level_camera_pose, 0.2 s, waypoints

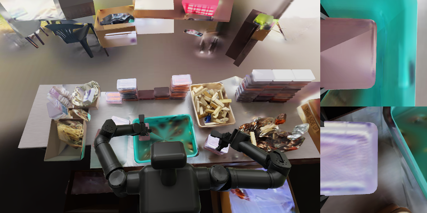R 445 1289 330, -18 98 7, 37 0 93, 90. L -152 1400 462, -2 98 20, 99 0 11, 90. Camera 1436, -1 89 46, 100 1 0
R611822333482598507537500593090 L462850366498598520599500511090

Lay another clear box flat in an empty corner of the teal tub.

R610818334482598507538500593075 L462852366498598519599500510103
